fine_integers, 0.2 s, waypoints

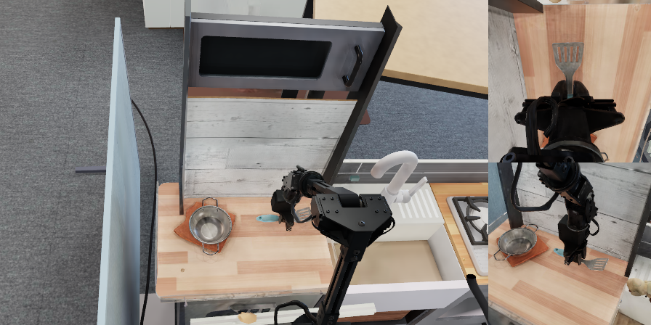R 286 -5 55, 4 -2 -100, -100 2 -4, 12. Camera -196 252 913, 59 -17 -79, -11 -99 13
28636,-547,5497,-21904,22255,-612,1189

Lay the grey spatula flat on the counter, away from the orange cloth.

29286,-2446,1460,-21806,22210,-583,0
